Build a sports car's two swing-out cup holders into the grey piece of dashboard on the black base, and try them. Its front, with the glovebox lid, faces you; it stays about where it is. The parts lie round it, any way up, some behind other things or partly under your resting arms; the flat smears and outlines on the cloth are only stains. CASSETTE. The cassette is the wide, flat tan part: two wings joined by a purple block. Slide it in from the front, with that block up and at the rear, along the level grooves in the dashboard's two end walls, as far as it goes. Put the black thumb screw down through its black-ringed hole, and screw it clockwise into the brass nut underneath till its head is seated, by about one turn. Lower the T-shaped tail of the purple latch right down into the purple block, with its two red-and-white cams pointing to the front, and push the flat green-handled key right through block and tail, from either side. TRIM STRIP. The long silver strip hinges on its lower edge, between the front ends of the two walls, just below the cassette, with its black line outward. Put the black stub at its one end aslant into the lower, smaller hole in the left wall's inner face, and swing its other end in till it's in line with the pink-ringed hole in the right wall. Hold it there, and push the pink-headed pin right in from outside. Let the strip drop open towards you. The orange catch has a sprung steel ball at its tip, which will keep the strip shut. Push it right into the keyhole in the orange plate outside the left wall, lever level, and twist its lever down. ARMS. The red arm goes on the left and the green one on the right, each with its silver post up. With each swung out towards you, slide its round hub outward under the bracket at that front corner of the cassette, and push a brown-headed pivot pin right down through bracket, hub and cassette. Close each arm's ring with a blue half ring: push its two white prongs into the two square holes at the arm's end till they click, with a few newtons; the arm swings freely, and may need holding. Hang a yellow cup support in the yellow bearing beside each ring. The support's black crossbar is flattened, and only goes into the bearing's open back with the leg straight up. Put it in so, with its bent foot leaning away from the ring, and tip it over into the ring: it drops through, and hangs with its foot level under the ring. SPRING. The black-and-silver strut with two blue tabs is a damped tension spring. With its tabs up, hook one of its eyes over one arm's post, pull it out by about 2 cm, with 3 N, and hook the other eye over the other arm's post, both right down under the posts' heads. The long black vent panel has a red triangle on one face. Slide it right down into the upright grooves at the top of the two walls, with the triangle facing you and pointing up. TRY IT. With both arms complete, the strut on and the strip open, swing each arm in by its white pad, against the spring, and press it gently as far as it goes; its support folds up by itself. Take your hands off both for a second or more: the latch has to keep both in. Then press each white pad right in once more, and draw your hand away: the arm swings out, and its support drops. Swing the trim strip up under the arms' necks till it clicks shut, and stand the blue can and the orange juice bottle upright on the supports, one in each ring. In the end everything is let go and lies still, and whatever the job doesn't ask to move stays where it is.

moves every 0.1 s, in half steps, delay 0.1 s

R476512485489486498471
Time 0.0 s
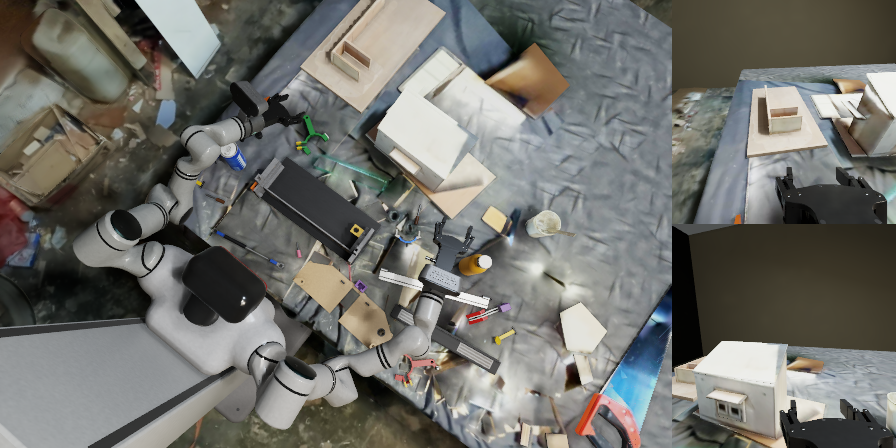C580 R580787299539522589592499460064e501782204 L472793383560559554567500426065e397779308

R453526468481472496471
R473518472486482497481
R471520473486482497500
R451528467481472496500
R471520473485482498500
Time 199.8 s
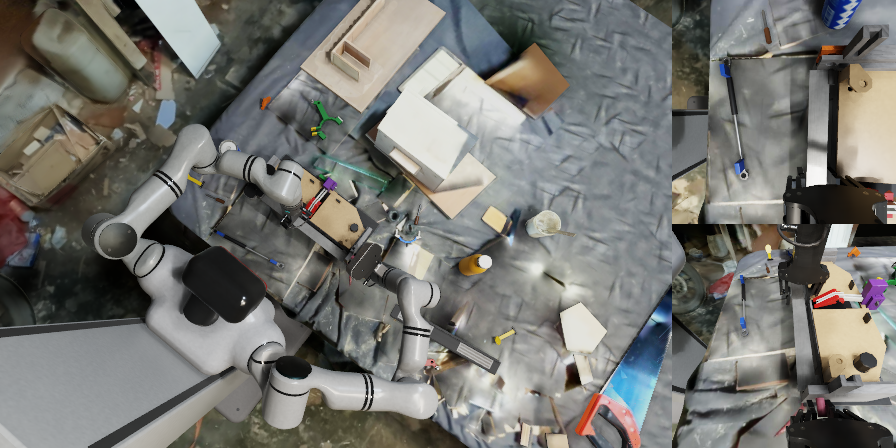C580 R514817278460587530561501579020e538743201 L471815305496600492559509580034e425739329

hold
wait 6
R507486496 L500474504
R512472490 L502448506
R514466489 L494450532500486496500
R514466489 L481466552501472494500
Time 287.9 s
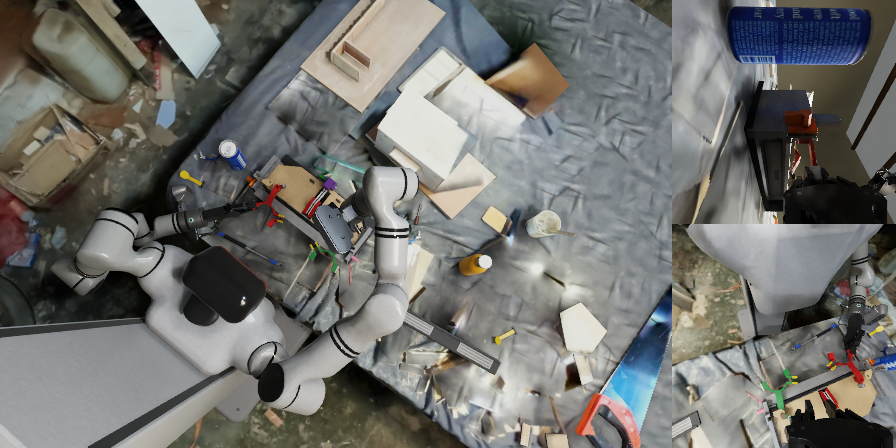C580 R496763292465593493447487584024e524700248 L445807315597499523499400499014e349770263

hold
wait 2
L495506503
L493510507
L495506508
L494500506
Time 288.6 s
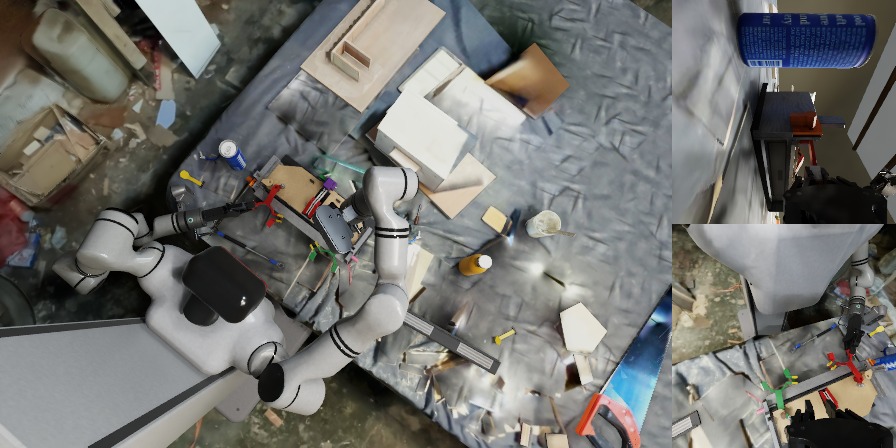C580 R496763292465593493447487583024e524700248 L444809316597500523500400499014e349770264

L491500508
L489500509
L488498510
L493498507
L498500504
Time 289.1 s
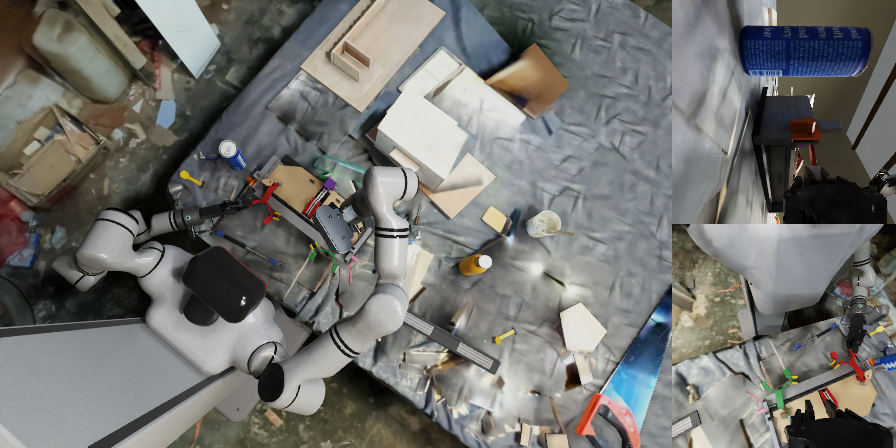C580 R496763292465593493447487583024e524700248 L442809318597499523500400499014e349770266

hold
hold
L496498505
L493498507
L491500508
L490500506
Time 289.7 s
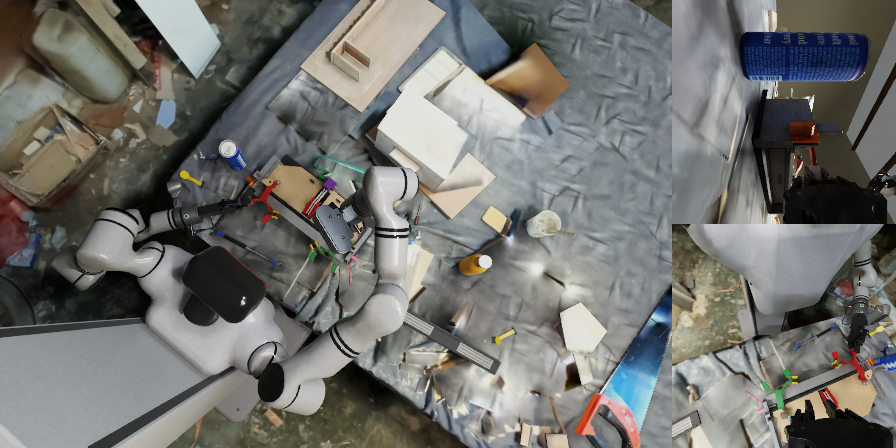C580 R496763292465593493447487583024e524700248 L441809319597499523500400499014e349770266

L495498503
L499500503
hold
hold
hold
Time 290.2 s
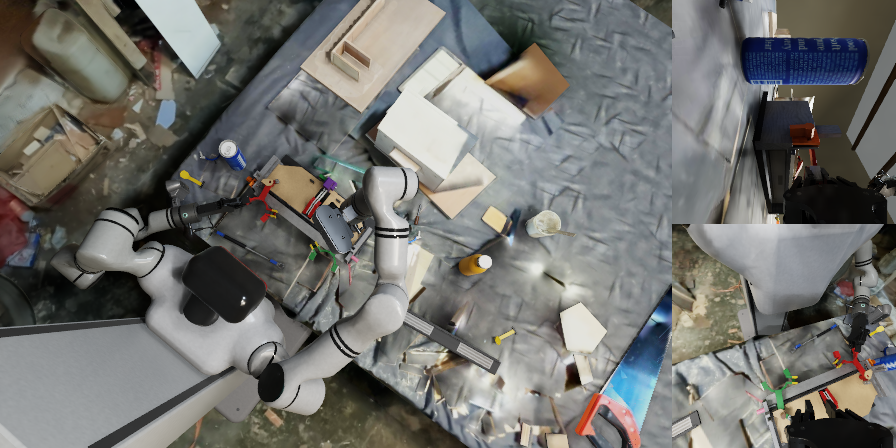C580 R496763292465593493447487583024e524700247 L440809319597499523500400499014e348770267

hold
R517514504498516501500
R530528507499532503500
R538534507498540504500
R537534505498540504500
R537534505499540503500
R537534505499540503500
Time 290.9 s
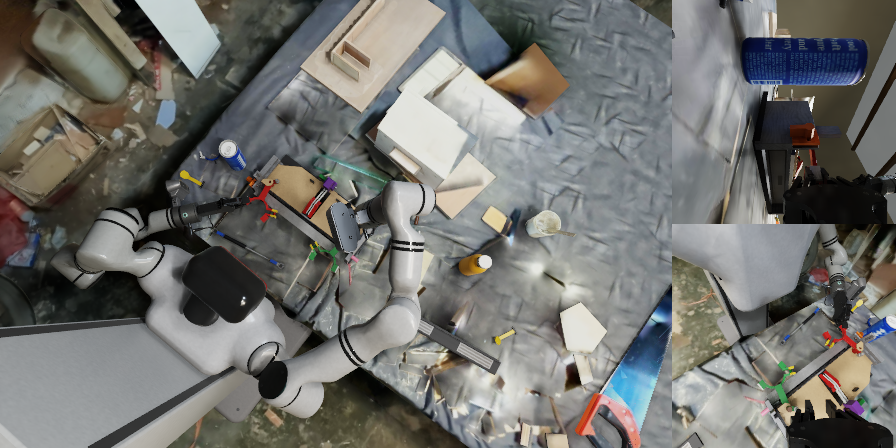C580 R503770294463593502473487596024e530704241 L440809319597499523499400499014e348770267

R538534507499540503500
R538534507500538504500
R537534505499538506500
R538534504498540504500
R537534505499540503500
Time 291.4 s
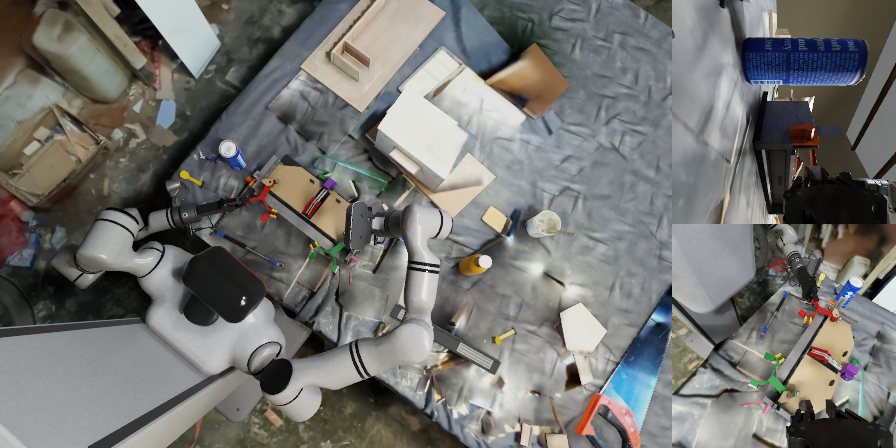C580 R513779296463592515509487599024e536707232 L440809319597499523499400499014e348770267

R538534507499540503500
R539534506499538503500e514524470
R539534506499538503500e512526471
R538538504498538504500
R538536504499538503500
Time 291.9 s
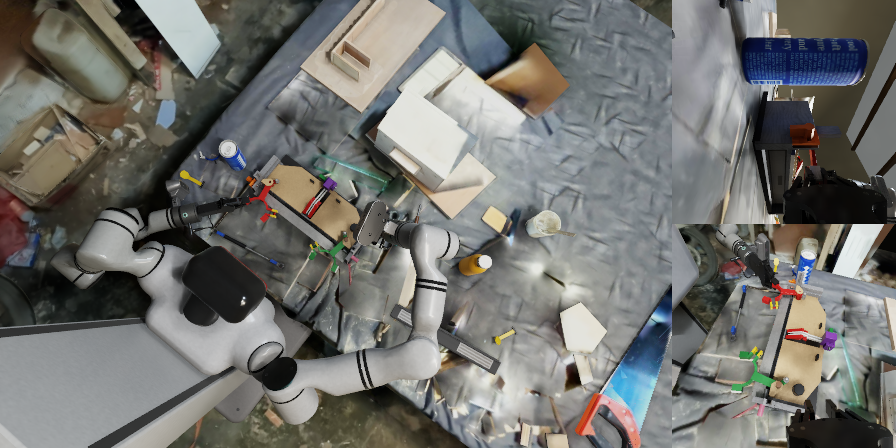C580 R522787298468591527544489589024e539712224 L440809319597499523499400499014e348770267

R538536504499540503500
R538534504499540503500
R539534506499538503500
R539536506499538503500
R538536504497538502500
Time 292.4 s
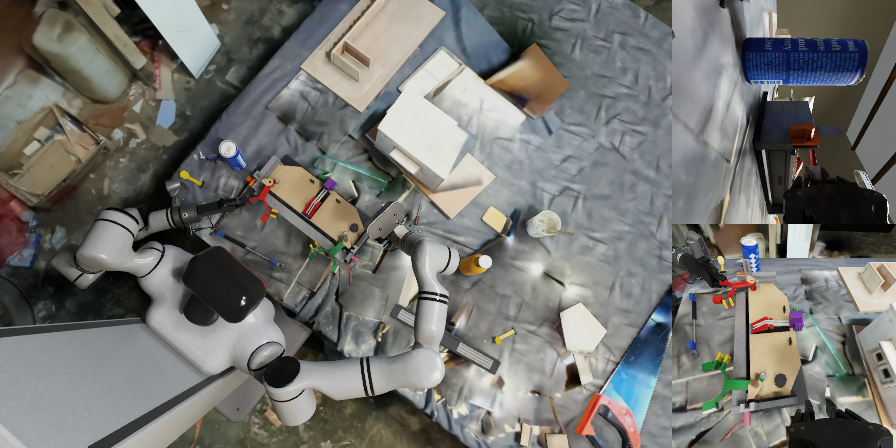C580 R531796300476590537574491567024e541714218 L440809319597499523499400499014e348770267

R538534504497538502500
R538534507499538503500
R534536505499538503500
R534538505499538503500
R535536506499536503500e503520501
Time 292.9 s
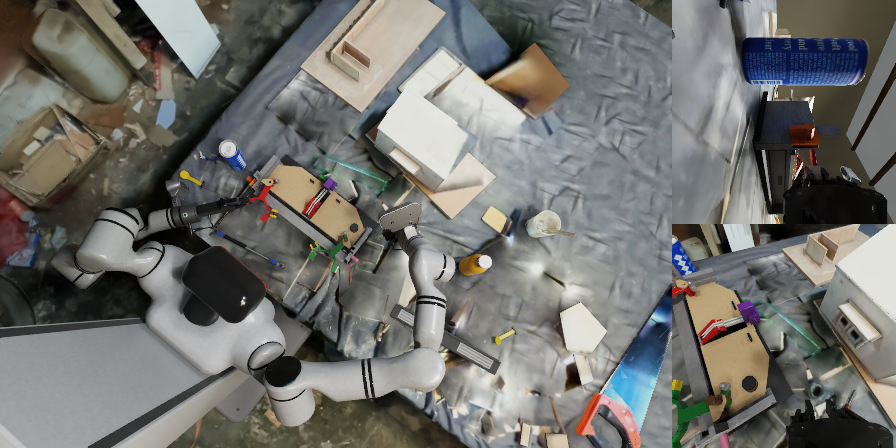C580 R542804302489590542593495536024e541716217 L440809319597499523499400499014e348770267

R534536505499536503500
R535536506499538503500
R535536506498536501500
R534534509498536501500
R531530511499532503500
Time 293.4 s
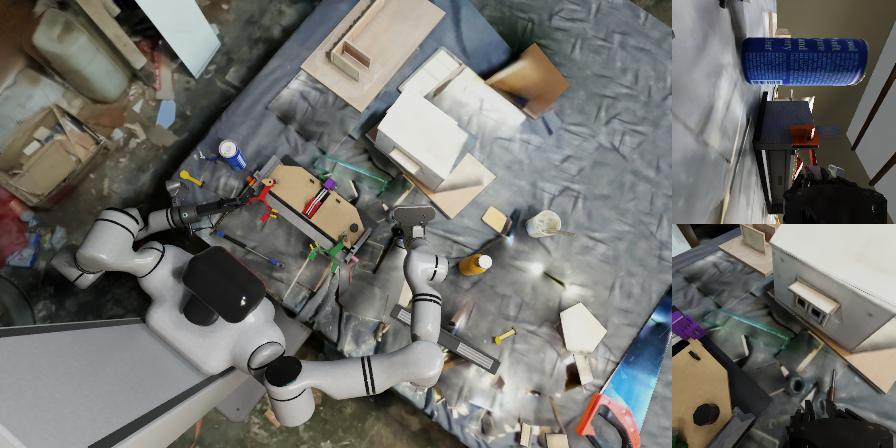C580 R551814303502590543600498500024e541719219 L440809319597499523499400499014e348770267

R524526508501526502500
R520522506500522500500
R510512505500512500500
R509508506500510500500
R511512502498512501500
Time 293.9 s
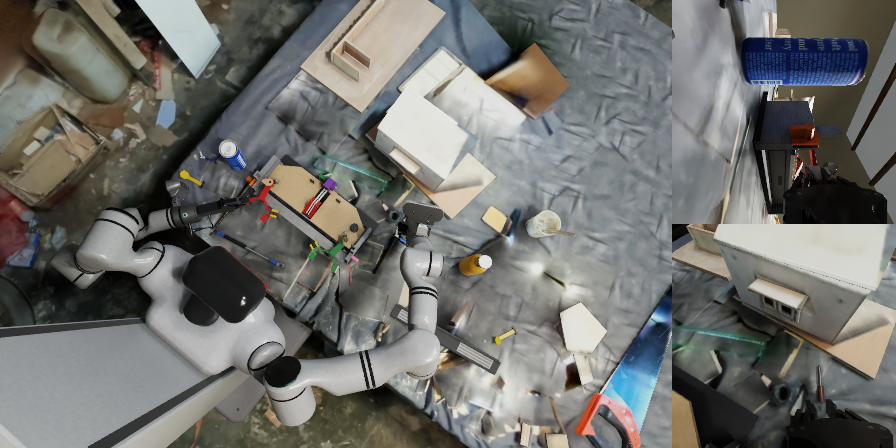C580 R557819304509590542598500479024e541722223 L440809319597499523499400499014e348770267

R511512502498512501500
R509512504500512500500
R511512502500510500500e499516503
R509510504500510500500e499518503
R507510500498508501500
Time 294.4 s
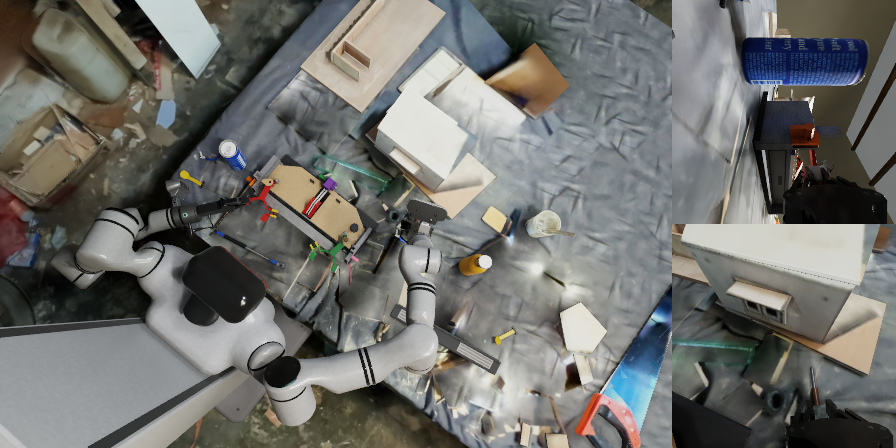C580 R559821305513590541595500470024e540723225 L440809319597499523499400499014e348770267

R502508499
hold
hold
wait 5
R505514504501498502500
R508526509
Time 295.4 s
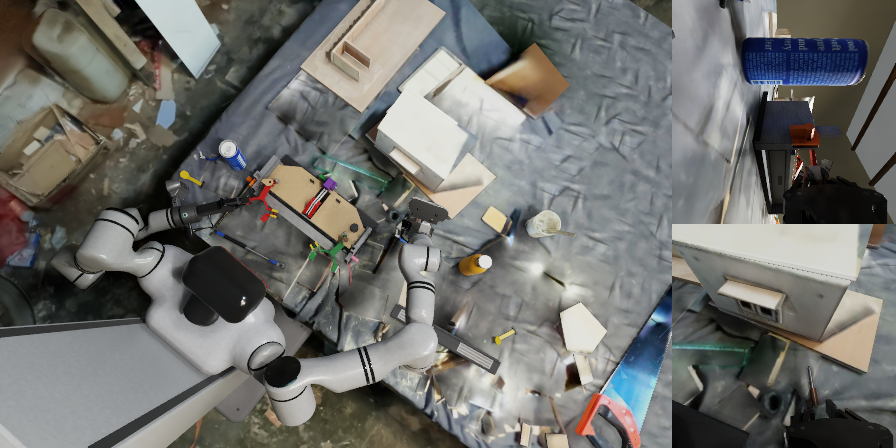C580 R560822305513591540595500468024e540725226 L440809319597499523499400499014e348770267

R502528506501498502500
R496522509
R501518509
R501516509
R499508506
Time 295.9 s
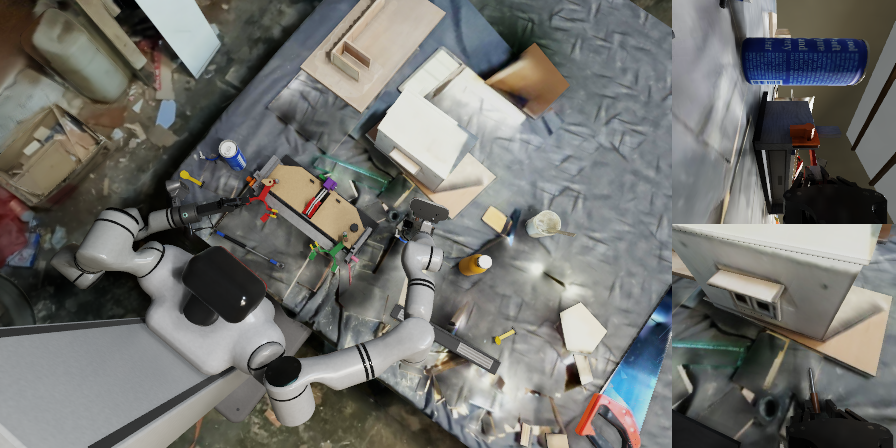C580 R562828307512591541595501470024e539730228 L440809319597499523499400499014e348770267

R500508504
R502510506
R500514507
R499510506
R499504503
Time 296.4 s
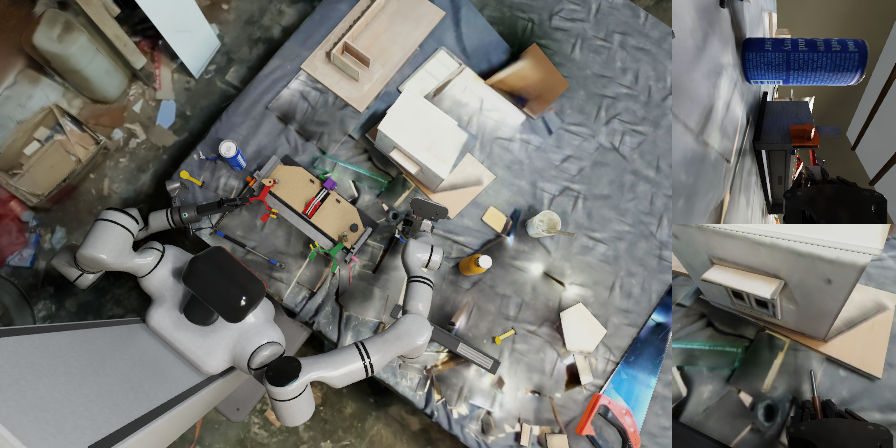C580 R562831308512591541595501470024e538733229 L440809319597499523499400499014e348770267

hold
R497504499500500500476
R497506499500500500476
R500504500499498498488
R499502498499498498491
